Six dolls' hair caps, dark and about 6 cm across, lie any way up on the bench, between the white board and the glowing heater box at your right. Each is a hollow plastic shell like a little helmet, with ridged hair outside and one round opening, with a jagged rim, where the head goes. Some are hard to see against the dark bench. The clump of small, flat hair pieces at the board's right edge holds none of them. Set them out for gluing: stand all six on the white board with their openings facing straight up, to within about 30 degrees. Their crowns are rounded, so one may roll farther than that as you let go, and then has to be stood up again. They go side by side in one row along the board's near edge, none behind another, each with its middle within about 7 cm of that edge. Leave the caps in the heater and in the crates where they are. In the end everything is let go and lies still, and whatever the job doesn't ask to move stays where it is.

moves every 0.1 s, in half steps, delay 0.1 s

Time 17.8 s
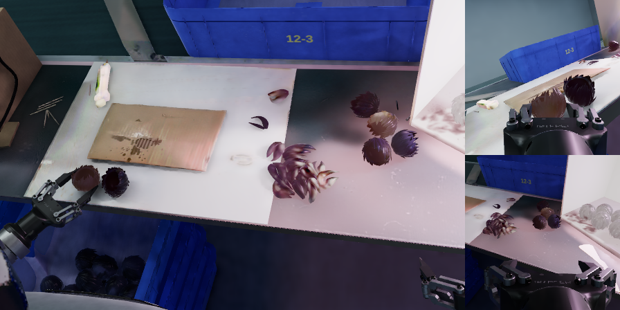C554 R549677324489560579599501514102e521637178 L375707391563512576571530436060e328638266

L500502500500500500523e512516490
L500502498500500500518e510514488
L500502498500498498505
hold
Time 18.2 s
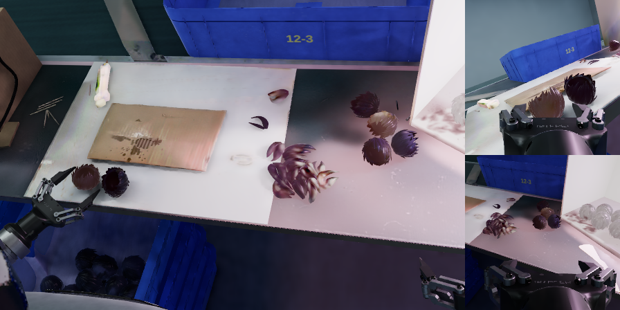C554 R549677324489560579599501514102e521637178 L374707391563512577571530437081e330640265

hold
hold
hold
hold
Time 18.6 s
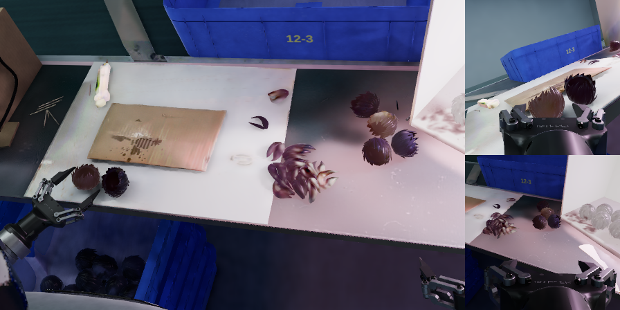C554 R549677324489560579599501514102e521637178 L374707391563512577572530437081e330640265

hold
hold
L479488475
L459476450
L493452448494494487500e488472429
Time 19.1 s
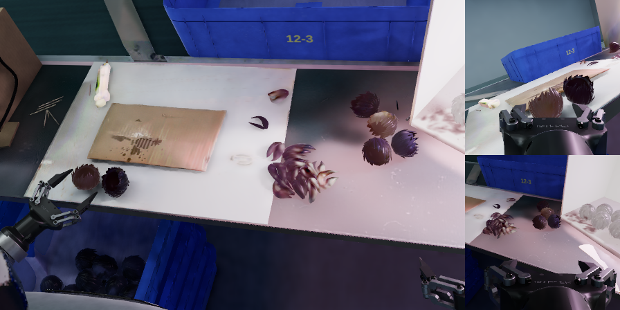C554 R549677324489560579599501514102e521637178 L372706388563512577572529437081e329638261

L541428458487486472500e503482410
L604432470486488468500
L633448485487492472500
L649460490487496474500e540538461
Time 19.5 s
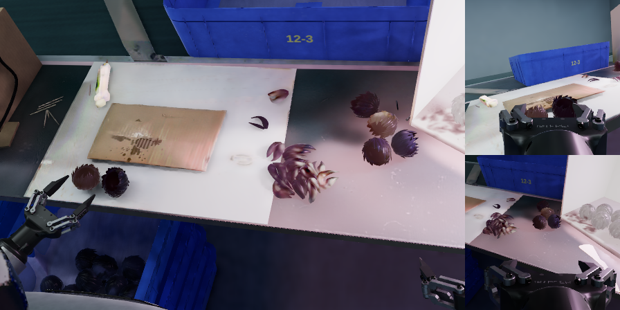C554 R549677324489560579599501514102e521637178 L381696380557510582581511442081e329635248

L649472490486498478500e545548468
L643476495487498482500
L644476497489502484500
L645484495489504486500
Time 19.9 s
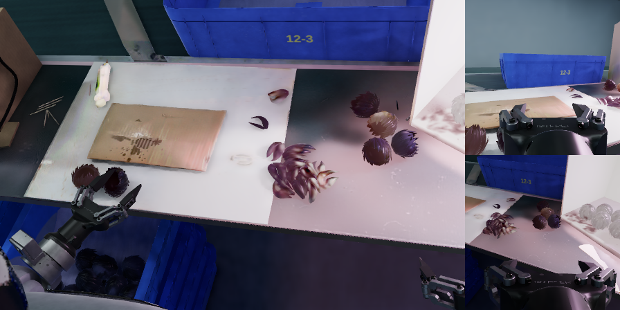C554 R549677324489560579599501514102e521637178 L409692379556511582583494444081e337643243

L644490497488504488500
L644492497488506492500
L644492497491508493500
L642494500491508495500e568558527
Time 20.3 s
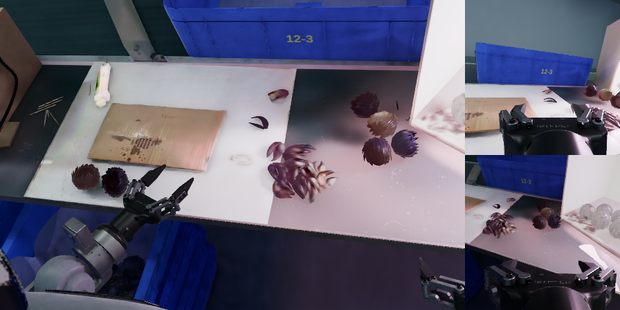C554 R549677324489560579599501514102e521637178 L438692379560514579580483443081e347654247

L640500500491508497500e574556530
L640500500492510499500
L638506500492512501500
L638510502495512505500
